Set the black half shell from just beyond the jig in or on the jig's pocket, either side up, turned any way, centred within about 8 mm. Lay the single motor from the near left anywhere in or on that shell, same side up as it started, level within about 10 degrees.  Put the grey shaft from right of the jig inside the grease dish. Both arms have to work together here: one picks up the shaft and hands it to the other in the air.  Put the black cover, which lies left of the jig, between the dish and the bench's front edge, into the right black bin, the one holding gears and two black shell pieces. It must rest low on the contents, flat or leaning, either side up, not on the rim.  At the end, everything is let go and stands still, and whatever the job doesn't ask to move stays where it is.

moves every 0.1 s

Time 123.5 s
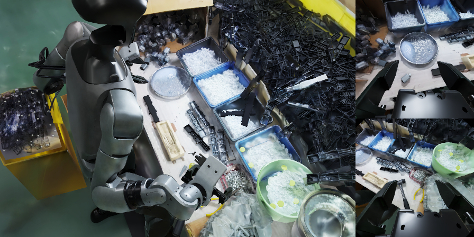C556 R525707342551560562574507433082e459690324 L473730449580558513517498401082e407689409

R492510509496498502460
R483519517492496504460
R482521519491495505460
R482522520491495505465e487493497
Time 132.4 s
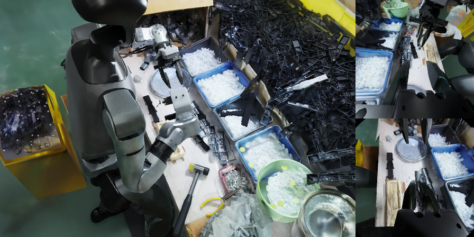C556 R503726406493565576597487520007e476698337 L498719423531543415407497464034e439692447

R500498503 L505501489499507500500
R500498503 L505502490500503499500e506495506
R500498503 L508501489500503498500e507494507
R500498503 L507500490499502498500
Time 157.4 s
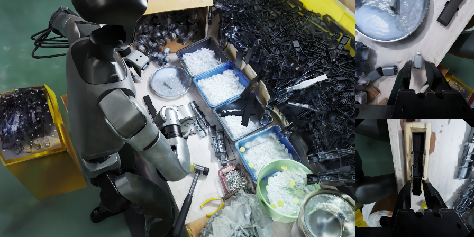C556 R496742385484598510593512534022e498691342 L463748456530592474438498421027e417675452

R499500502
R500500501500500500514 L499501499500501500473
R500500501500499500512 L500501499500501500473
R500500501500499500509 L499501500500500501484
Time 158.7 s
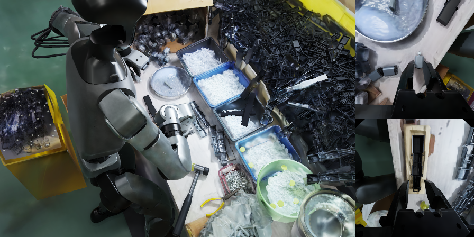C556 R496740386484598510593512535032e499691343 L462747456529592474436498423017e417674452

R486480525510501502500 L502479500500510499490
R482486532514501502500 L505484499499514498490
R488494524510501501500 L504491499499511498490
R491497525511501500500 L501495500500513499490
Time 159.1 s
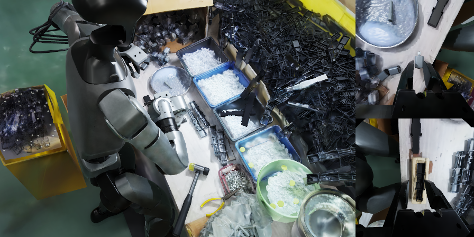C556 R490736395481596522593510536032e497693347 L462742455525592469427497431017e418670454

R489498530513501501500 L501497500500515500490
R488499529513501501500 L501497501500514500490
R490500528512501500500 L499498500500514500490
R490501528512501500500 L498498500500514500490
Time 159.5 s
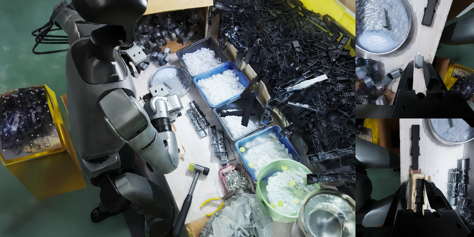C556 R486736403480592534593507536032e492696349 L462742455521592466418497442017e419670455

R488500528512501501500 L499497501500514499490
R493500518508500501500 L499498501500509500490
R493503514505500501500 L499498501500507500490
R493506512503500501500 L500498501501507500490
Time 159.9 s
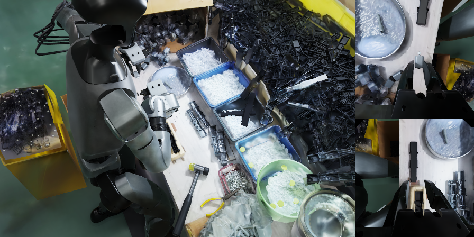C556 R483737411480587544593503536032e487698351 L462741455517592463412497453017e421671455

R491506512503500501500 L500498501501507499490
R493506510 L500498501500506499490
R493504508503500501500 L501498501500505500490
R494504507 L501498501500504500490
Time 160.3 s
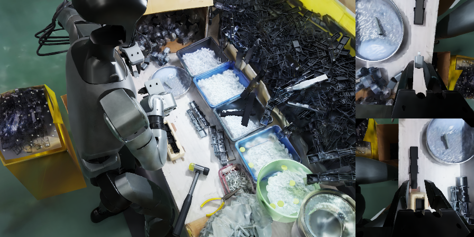C556 R481739415480586547593502535032e484699353 L462741455514592463409497460017e421671455

R494503506 L501498500500504500490
R494502506 L500498501500503499490
R494502506502499501500 L501498501500503499490
R494502505 L501498501500503499490
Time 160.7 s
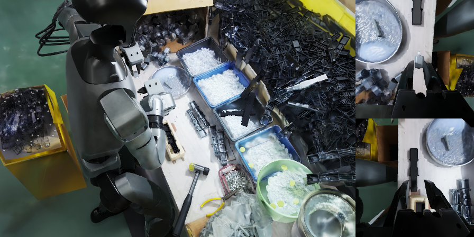C556 R481740417480585548593502536032e483699354 L461741455513592462407497463017e422671456

R494501504 L501498501
R495500503 L501498501
R496499502 L501499501
R496499501 L502499501
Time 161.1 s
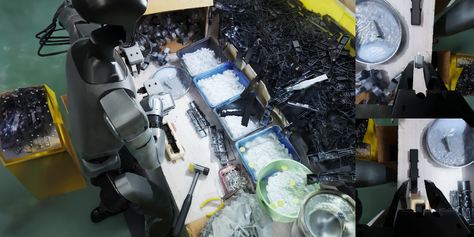C556 R481740417480585548593502536032e483699354 L461741455512592462407497464017e422671456

R496499501 L502499501
R496499501 L502499500
R496499501 L501499501
R496499501 L502498501
R496499501 L502498501
R496499501 L502498500
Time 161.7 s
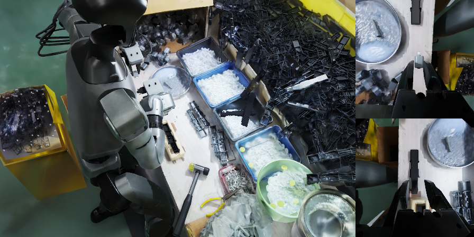C556 R480740417479585548593502536032e482699354 L461741455512592462407497464017e422671456

R497499501 L502498500
R498499501 L502498500
L502498501
L502499501
L502499501
L502499501
L501498501
L502498501
L502498501
L501499501
L502499501
L502498501
L502498500
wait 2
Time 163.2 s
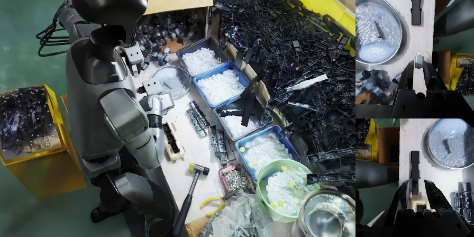C556 R480740418479585549593502536032e482699354 L462741455512592462407498465017e422671456

hold
hold
R499509499
R498517498500501500500
R499519499
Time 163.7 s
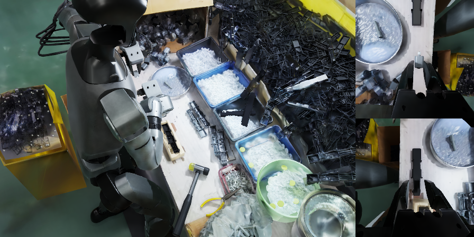C556 R479743417479585549593503536032e481699354 L462741455513592462407498464017e422671456

R501516500
R501511500
R501508500
R501504500
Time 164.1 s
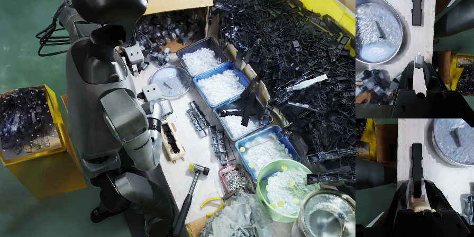C556 R479747417479585549593503536032e480700353 L462741455513591462407498464017e422671456

R501502500
hold
hold
R501501499500500500468
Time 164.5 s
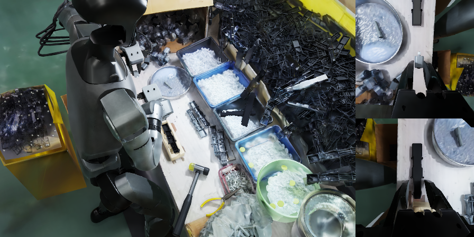C556 R479747417479585549593503536026e480700353 L462741455513592462407498464017e422671456

R501501499500500500468
R501501500500500500481
R501502499500500500481
R501502499500500500481
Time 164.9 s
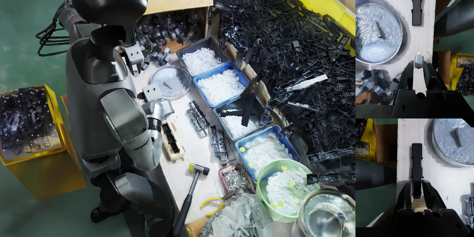C556 R479747417479584549593503536020e480699353 L462741455513592462407498464017e422671456

R501480499
R501459498
R501464499
R501483498
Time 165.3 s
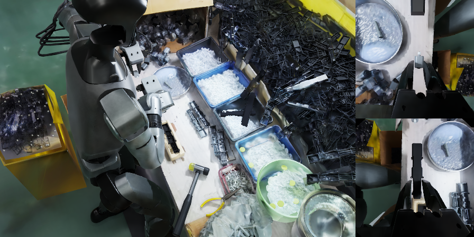C556 R479737418478584550593503536020e483699354 L462741455513592462407498464017e422671456

R501498497
R503500499
R503500499
R503500499
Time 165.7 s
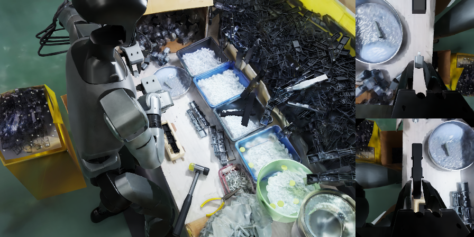C556 R478737417478584550593503536020e483699354 L462741455513592462407498464017e422671456

R503500499
R503500499
R503500500
R503501499
R503501499
R503501500
R503500500
R503501499
R503500500
R503500500
R503500500
R503500500
R503500500
R502500500
R502500499
R501501499
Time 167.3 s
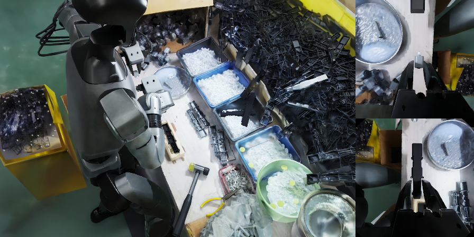C556 R479737417479584549593503536020e483699354 L462741455513592462407498464017e422671456

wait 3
R514497496500500498490 L506500487
R528493492501500496490 L512499474
R538489490502500496490 L517498465
R538487490503500497490 L517498464
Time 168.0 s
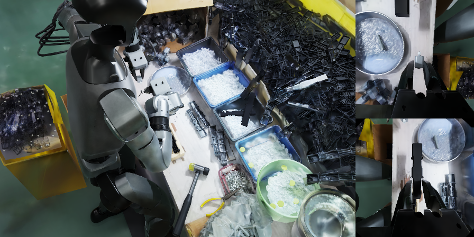C556 R487736414483585549593498535020e487698351 L465740449513591461407498464017e422671456

R538486491503500497490 L518498463
R538486491503500497490 L518498463
R539486491504500496490 L517499462
R540487491504500496490 L516499462
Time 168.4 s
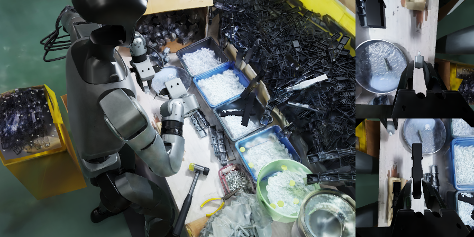C556 R502731410487585552593492536020e494695346 L473739434514591461407499464017e425677454

R540487491503500496490 L515499463
R541489490503500496490 L514499463
R542491489503500496490 L514499462
R543492489503501496490 L515499462
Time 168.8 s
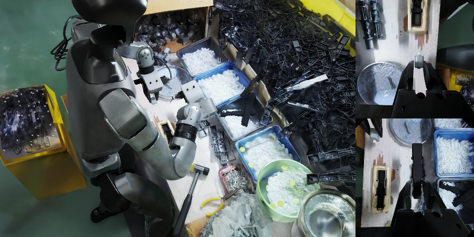C556 R515729406491584554592487536020e498691343 L480738422514591461407498464017e432685452

R544493490503501496490 L514500463
R544494489503501496490 L514501463
R544495488503500496490 L514502463
R544494489504501496490 L514502464
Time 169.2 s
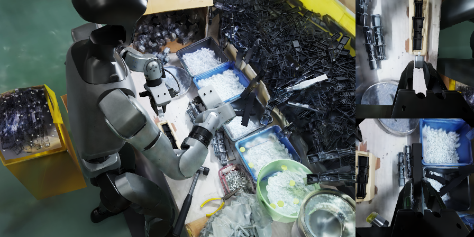C556 R529729402494583555591482537020e502687341 L486738409513591461407498464018e442693447

R541494490504501496490 L512502468
R536494491504502496490 L510502474
R530495493503501497490 L509501479
R523494495503502498490 L507501485
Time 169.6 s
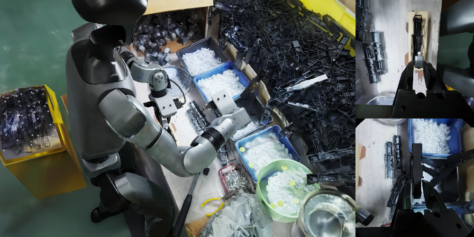C556 R538729399497583556590478537020e506685342 L489739400511592462407497464018e450696441

R520496496503502498490 L506501488
R517498496503502498490 L506502490
R517498497502502498490 L507501491
R515497498502502498490 L506501492
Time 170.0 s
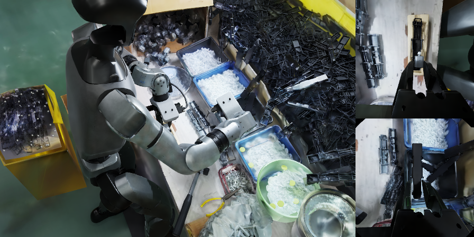C556 R542730398498582557590477537020e507684343 L490740398511592462407496463018e452697439

R513496499503502498490 L506500493
R512496500503501499490 L506500493500502498490
R511496500503501499490 L506499493500502498490e502504492
R511496500502502499490 L506499492500502497490e501504491
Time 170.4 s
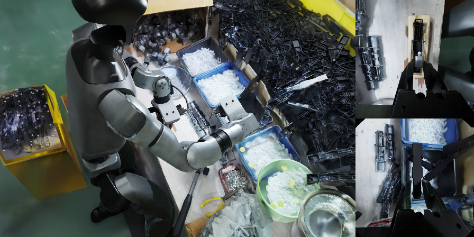C556 R544731397499582557590476537020e508683344 L490741397510592463407496463018e453698437

R511496500502502499490 L506498492500502497490
R510494501502502499490 L505498494500502497490
R507494501 L503497494
R506494501 L503497495500502498490
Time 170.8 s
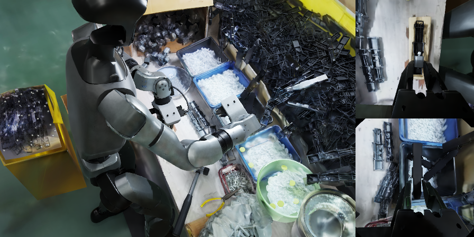C556 R545732397499582557590476537020e508682345 L491742396511592463407497463018e453699436

R506493502 L503497495
R506494501 L503497495
R506494501 L503497496
R506494501 L503496495499502498490
R506493501 L503496495499502498490
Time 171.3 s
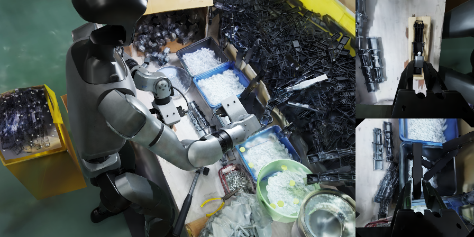C556 R545732397499582557590476537020e508682345 L491742396511592463407496463018e453699436

R506493502 L503496495499502498490
R506493502 L504496495499502497490
R506493502 L504496495500502497490
R506493502 L503497496
R506493502502501499490 L503497497
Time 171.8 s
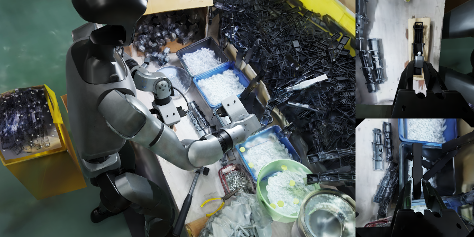C556 R546731397499582557590475536020e508682345 L491741396511592463407497464018e453699436

R505495501 L502498497
R503496500 L502497497
R503496500 L503497497
R503496500 L502497497
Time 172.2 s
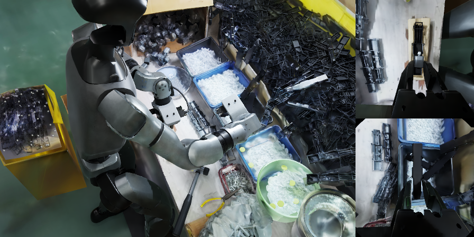C556 R546731397500582558590475536020e509682345 L491741396511592463407497464018e453699436

R503497499 L502498497
R503497499 L503498497
R503497499 L502498497
R503497499 L502498497
R503497499 L502498497
R502498500 L502498497
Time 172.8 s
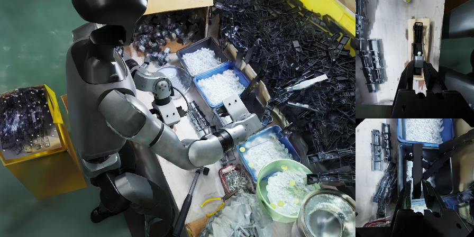C556 R547730397500581558590475536020e509682345 L491741396511592463407497464018e453699436

R501499500 L502498498
L502498498
L502498497
R502506501501499498490 L504500494
R503513502502498496490 L505502492
R502517501501498497490 L504503493
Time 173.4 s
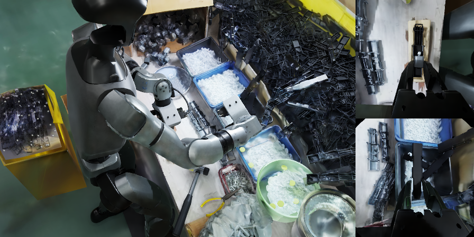C556 R547732398502580560589472535020e509682346 L491742395511592463407497464018e453699435

R500517500 L502502496
R499513500 L501501497
R499510500 L501500497
R499506499 L501500497
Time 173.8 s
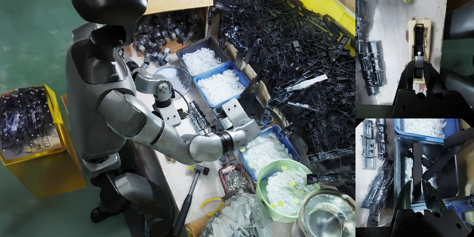C556 R548736398502580560589471535020e509682349 L492743395511592463407497464018e453699435

R499503499 L501499497
R498502500499499499514 L501499497499501499515
R498502500499499499512 L501499497499501499515
R499502499499500499510 L501499497499501499512
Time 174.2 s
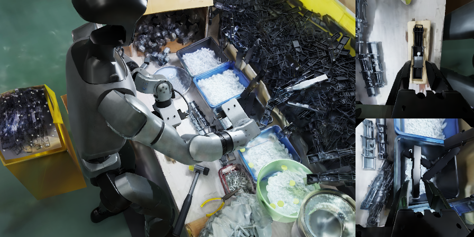C556 R548736398502579561589470536030e509682349 L492743394512592462406497465030e453699435

R499503498 L501499498
R499503498 L500499498
R499503498 L500499497
R499503498 L500499497
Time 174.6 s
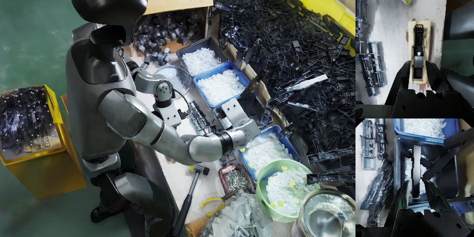C556 R548736398503579561589470535030e509682347 L492743394512592462406498465031e453699435

R497487492 L499487500
R495472486 L497474503
R491456482 L494462509
R488450484 L492458512
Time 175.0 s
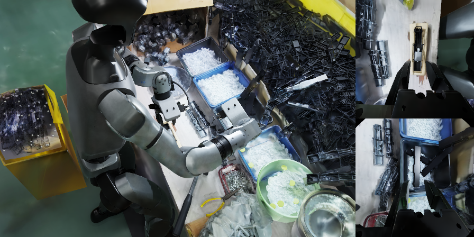C556 R546727392503581559589471536030e507682339 L491734397512592463406498465031e455697438

R490466490 L493471508
R495482499 L496485500
R498496502 L499496497
L502498498
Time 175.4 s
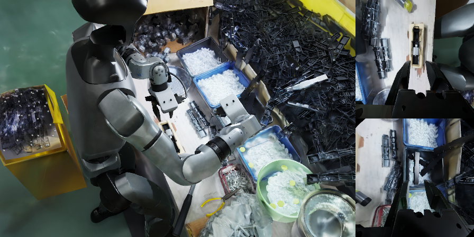C556 R544721390503580560588470536030e506681335 L489729399511592462407497465031e457694441

L502498498
L502498498
L502498498
L502498498
L502498498
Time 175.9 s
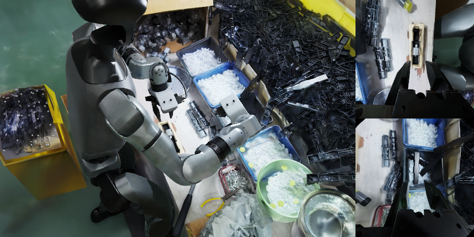C556 R544721390503580560588470536030e506681335 L489729399512592462406497465031e457694441

L502498498
L502499499
hold
hold
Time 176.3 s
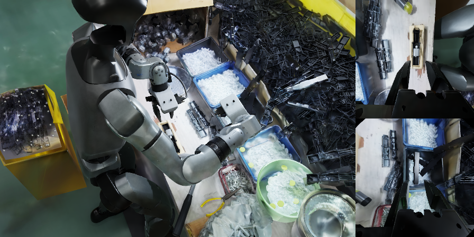C556 R544721390503580560588470536030e506681334 L490729398512592462406498465031e458694441

hold
hold
hold
hold
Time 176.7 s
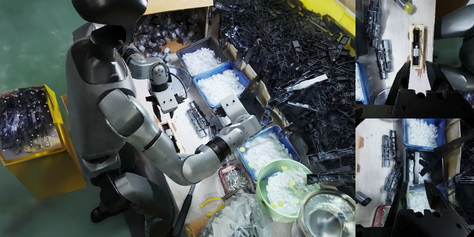C556 R544721390503580560589470536030e506681334 L490729398512592462406498465031e458694441

hold
hold
hold
hold
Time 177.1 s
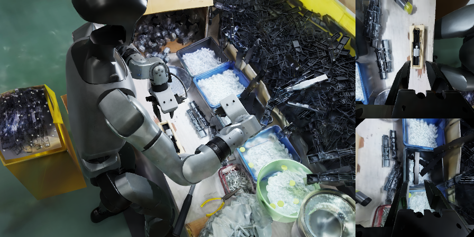C556 R544721390503580560589470536030e506681334 L490729398512592462406498465031e458694441

hold
hold
hold
hold
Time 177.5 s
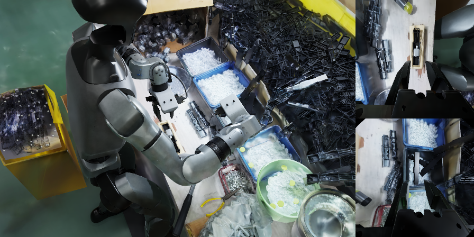C556 R544721390503580560589470536030e506681334 L490729398512592462406498465031e458694441

done
